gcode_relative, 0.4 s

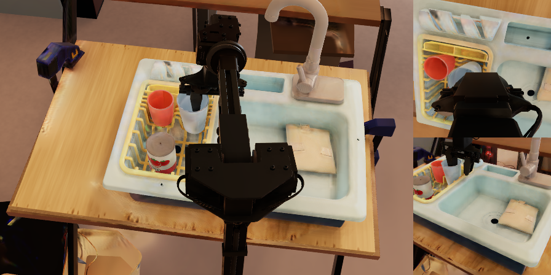R 347 63 114, -1 11 -99, 14 -98 -11, 30. Camera -160 5 744, 57 7 -82, 12 -99 0

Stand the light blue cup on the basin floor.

G91 G1 X0.7 Y0.8 Z2.8 A0.6 B-1.2 C0.0 S0.0
